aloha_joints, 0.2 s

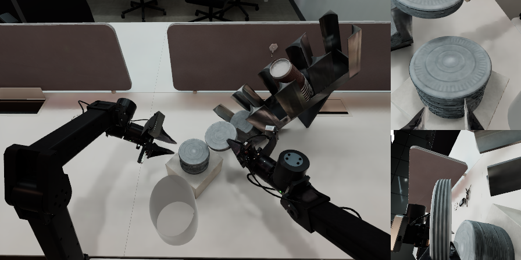R joints 25 67 31 30 -15 68, 330 -94 216, 74 66 -14, 12 -33 -94, 12. L joints -10 112 89 -61 65 86, 353 84 160, -13 -90 -41, -99 14 1, 35. Camera -16 -3 733, 61 2 -80, 1 -100 -1
[-0.173, 1.948, 1.549, -1.064, 1.126, 1.493, 0.39, 0.437, 1.176, 0.544, 0.526, -0.265, 1.184, 0.13]

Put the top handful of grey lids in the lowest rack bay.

[-0.173, 1.948, 1.549, -1.064, 1.126, 1.495, 0.38, 0.492, 1.185, 0.634, 0.424, 0.011, 1.017, 0.00]
